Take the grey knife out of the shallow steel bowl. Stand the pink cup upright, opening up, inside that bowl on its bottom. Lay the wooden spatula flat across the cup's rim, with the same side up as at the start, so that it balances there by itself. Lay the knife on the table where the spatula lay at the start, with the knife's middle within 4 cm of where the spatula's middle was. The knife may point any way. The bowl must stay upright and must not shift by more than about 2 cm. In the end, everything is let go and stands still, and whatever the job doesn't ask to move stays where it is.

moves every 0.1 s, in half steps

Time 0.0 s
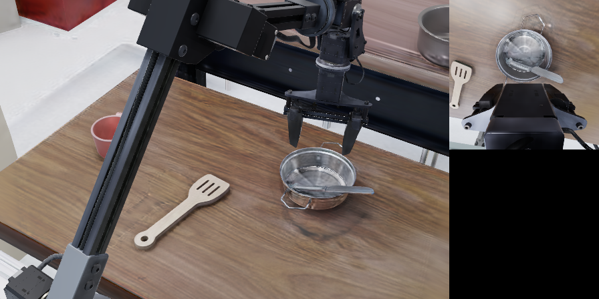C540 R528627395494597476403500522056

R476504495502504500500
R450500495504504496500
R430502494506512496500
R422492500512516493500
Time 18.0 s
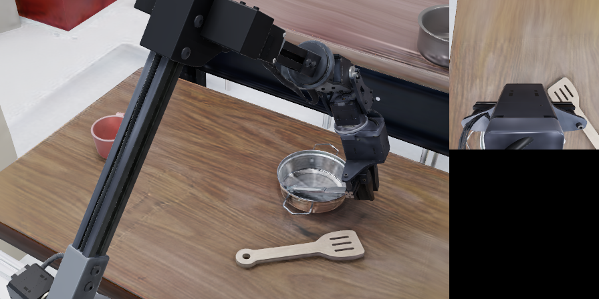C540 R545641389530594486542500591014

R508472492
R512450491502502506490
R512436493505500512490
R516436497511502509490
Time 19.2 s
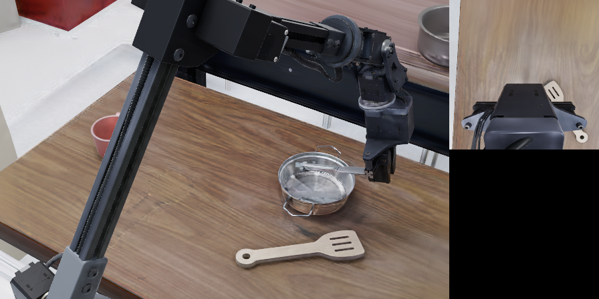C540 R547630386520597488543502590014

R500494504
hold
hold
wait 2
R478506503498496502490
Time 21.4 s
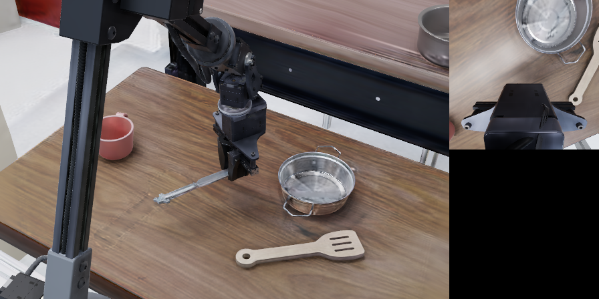C540 R502638396503600500451502587014

R470528504498484502490
R478536501498488502490
R478538499498490504490
R480534499498492504490
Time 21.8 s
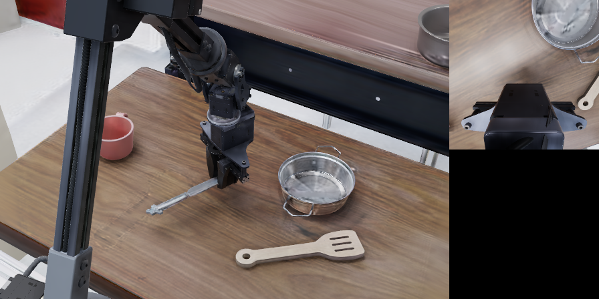C540 R499643397501600500445500584014

R484526497498494502490
R488520497496494500490
R492518496
R494520498
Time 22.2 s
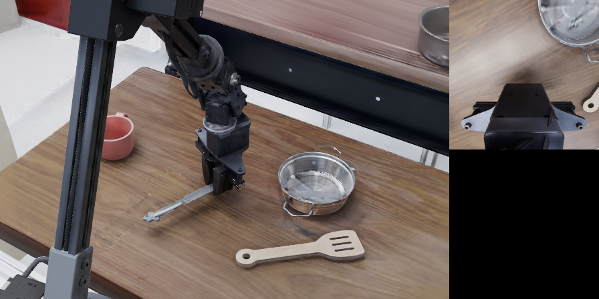C540 R497646397501600499444501583014

R494522498
R494524498
R494518498
R496512498500498500517
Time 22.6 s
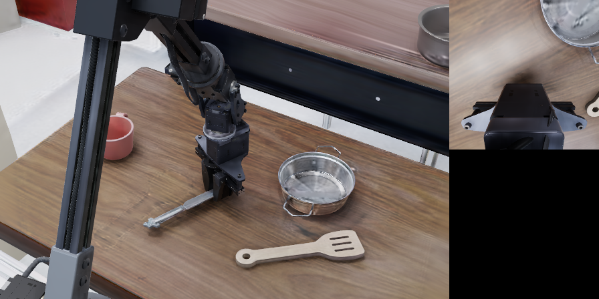C540 R497648397501600499443501582015

R496508498500498500517
R494508496498498500513
R494508496
R496508496
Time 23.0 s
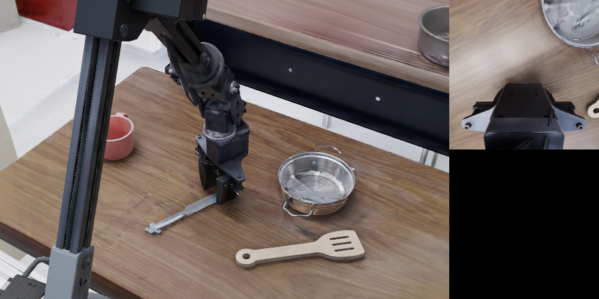C540 R497648397501600500443501582029

R496506498
R496506498
hold
hold
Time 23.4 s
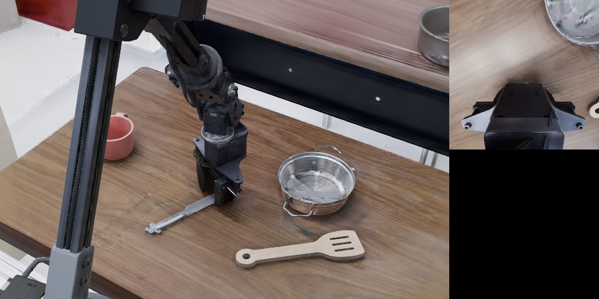C540 R497649397500600499443501582029

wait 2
R502478500
R502458500
R487446511502492502500
R473440523504482502500
R458448536506470502500
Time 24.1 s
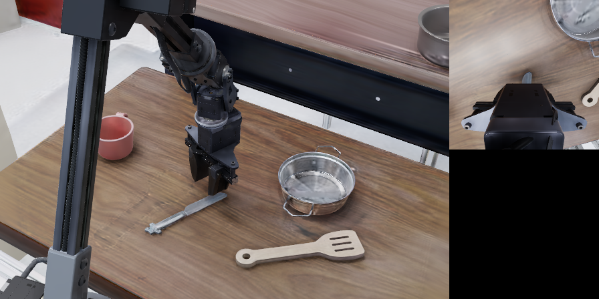C540 R493642398499600497436502577029

R446456547506464504500
R439462549504462504500
R437468549506460504500
R435472550506460506500
